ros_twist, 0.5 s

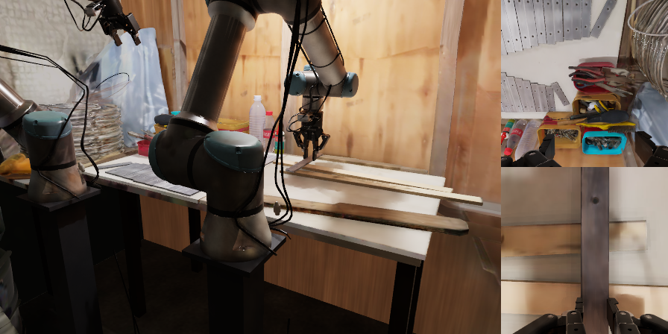R 634 -232 47, 0 0 -100, 5 100 0, 29. L 374 366 438, 49 -1 -87, -1 100 -1, 88. Camera -571 -664 385, 83 47 -29, 49 -87 0

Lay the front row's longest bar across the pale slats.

right_twist: {linear: {x: -0.001, y: 0.000, z: -0.002}, angular: {x: 0.00, y: 0.00, z: 0.00}}
right_gripper: {position: 0.000}
left_twist: {linear: {x: 0.000, y: 0.000, z: 0.000}, angular: {x: 0.00, y: 0.00, z: 0.00}}
left_gripper: {position: 0.088}
